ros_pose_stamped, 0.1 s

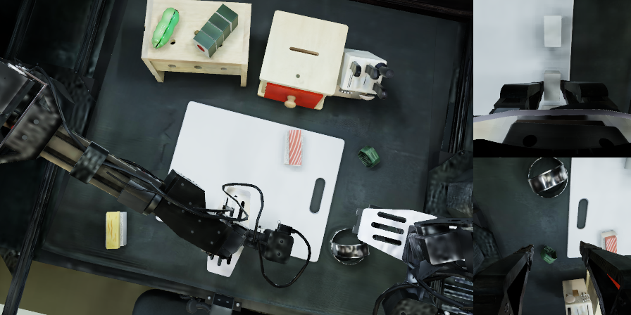R -93 -224 184, 1 0 -100, 5 100 0, 52. L -156 14 40, -1 -14 -99, -100 3 1, 20. Camera -106 13 721, 13 3 -99, 21 -98 0
right_pose: {position: {x: -0.0934, y: -0.2243, z: 0.1843}, orientation: {x: 0.026, y: 1.000, z: 0.000, w: 0.006}}
right_gripper: {position: 0.0516}
left_pose: {position: {x: -0.1560, y: 0.0140, z: 0.0400}, orientation: {x: 0.694, y: -0.716, z: 0.046, w: 0.054}}
left_gripper: {position: 0.0203}

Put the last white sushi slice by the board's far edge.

right_pose: {position: {x: -0.0934, y: -0.2242, z: 0.1845}, orientation: {x: 0.025, y: 1.000, z: 0.001, w: 0.006}}
right_gripper: {position: 0.0519}
left_pose: {position: {x: -0.1551, y: 0.0129, z: 0.0379}, orientation: {x: 0.693, y: -0.717, z: 0.050, w: 0.053}}
left_gripper: {position: 0.0051}
